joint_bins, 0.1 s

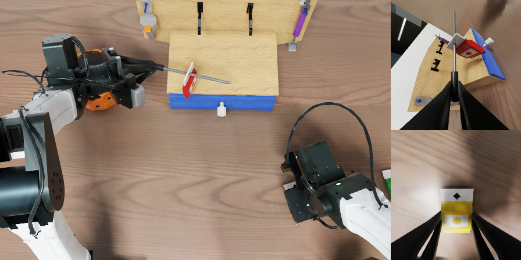R joints 21 75 25 -31 0 2, 184 -181 15, 16 6 -99, 32 -95 0, 47. L joints 6 113 61 11 68 101, 439 146 149, 39 -89 -24, -53 0 -85, 13. Camera 11 34 915, 35 2 -94, 1 -100 -2

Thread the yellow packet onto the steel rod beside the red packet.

127 122 132 119 128 127 7 128 128 128 128 128 128 0
